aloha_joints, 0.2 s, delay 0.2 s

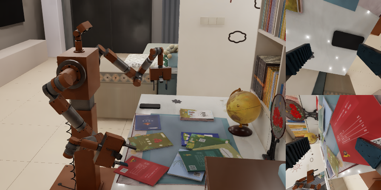R joints 122 -102 0 -124 37 131 2, 371 -454 86, 81 37 -45, -40 -20 -89, 88. L joints -134 -68 115 -111 -51 136 29, 468 411 153, 1 0 -100, -97 -26 -1, 88. Torso joints 65. Base. Head 0 52. Camera 584 -1723 877, -11 93 -34, 99 11 0
[-2.340, -1.193, 2.008, -1.942, -0.883, 2.377, 0.499, 1.00, 2.123, -1.773, 0.005, -2.163, 0.642, 2.282, 0.027, 1.00, 0.065, 0.000, 0.000, 0.000, 0.000, 0.908]

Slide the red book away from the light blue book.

[-2.340, -1.193, 2.008, -1.942, -0.883, 2.377, 0.499, 1.00, 2.149, -1.743, -0.071, -2.115, 0.570, 2.272, 0.030, 1.00, 0.065, 0.000, 0.000, 0.000, 0.000, 0.905]
